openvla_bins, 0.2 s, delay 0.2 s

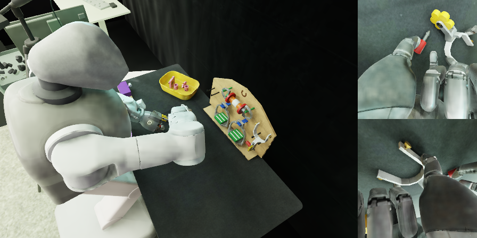R 6 34 1144, 0 64 77, -44 69 -57, 70, tips -59 -57 202, -58 -142 201, -27 -79 96, -7 -82 91, 12 -87 82. L -112 28 1125, 31 -4 95, 89 35 -28, 34, tips -52 73 195, -51 116 195, -26 79 97, -7 82 92, 11 86 82. Camera 926, 0 -63 -78

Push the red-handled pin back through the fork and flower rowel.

128 128 128 128 128 128 72 128 128 128 128 128 128 128 128 128 128 128 128 128 128 128 127 130 128 123 127 130 86 128 128 128 128 128 128 128 128 128 128 128 128 128 128 128
